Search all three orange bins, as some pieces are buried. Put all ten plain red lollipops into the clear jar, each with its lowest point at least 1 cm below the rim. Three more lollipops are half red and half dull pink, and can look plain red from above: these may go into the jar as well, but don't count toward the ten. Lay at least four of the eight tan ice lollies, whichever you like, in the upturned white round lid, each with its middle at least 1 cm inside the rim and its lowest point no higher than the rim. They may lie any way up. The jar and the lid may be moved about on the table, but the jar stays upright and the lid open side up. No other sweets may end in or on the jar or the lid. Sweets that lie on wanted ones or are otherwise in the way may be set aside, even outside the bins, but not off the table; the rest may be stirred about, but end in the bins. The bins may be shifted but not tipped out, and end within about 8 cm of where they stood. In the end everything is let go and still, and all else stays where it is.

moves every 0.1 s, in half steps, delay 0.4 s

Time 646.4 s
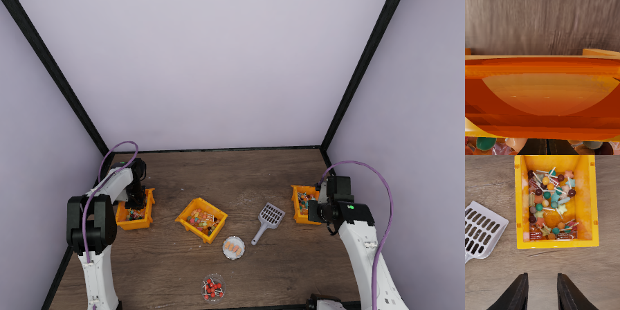C549 R575677338506588547599499490021 L402716360484598493485505599000

L492504498
L492504496
L492504498
L492504498
L494504498
L494504498
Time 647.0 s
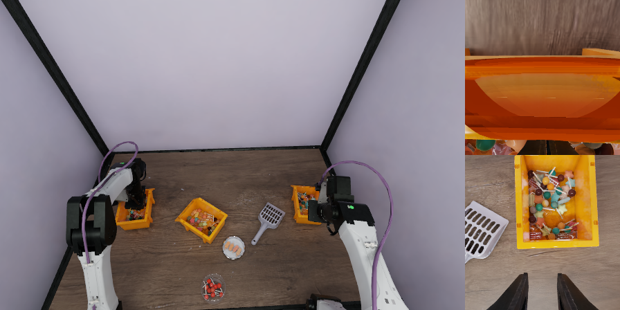C549 R575677338506588547599499490021 L402716360484599493486504599000

L492504498
L492504498
L494504498
L498504498
L502504500
L508504500
L512504501
L516504503
L518504503
L518504503
L518502503
L516504503
L512502503
L506502502
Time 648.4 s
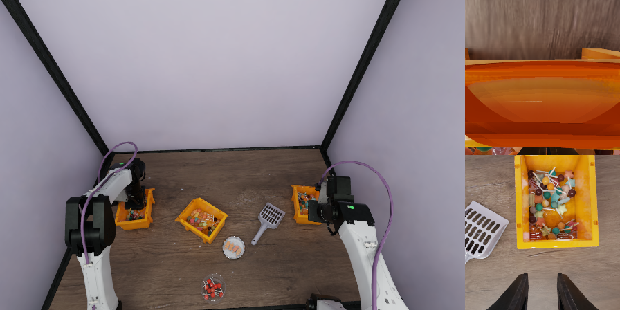C549 R575677338506588547599499490021 L402716360485599494486504599000

L504502502
L504502502
L504502502
L504502502
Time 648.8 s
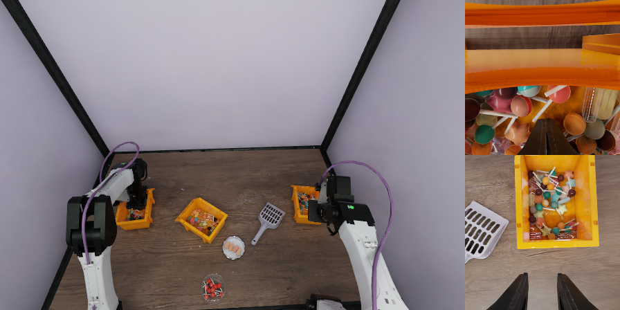C549 R575677338506588547599499490021 L404716360486599494487504599000

L504502502
L504502502
hold
hold
hold
